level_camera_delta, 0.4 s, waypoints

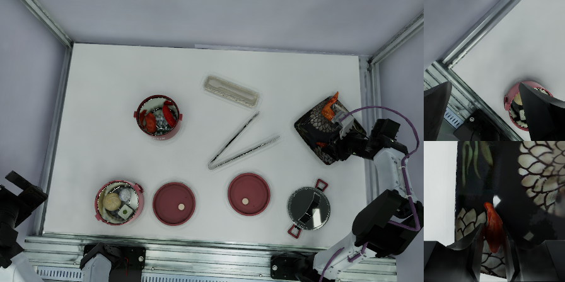R 403 983 189, -55 74 38, 73 20 66, 25. L -490 753 2, -43 77 47, 73 0 68, 90. Camera 1009, 0 98 21, 100 0 0

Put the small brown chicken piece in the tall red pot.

R479436507502498495475 L500500500500500500501
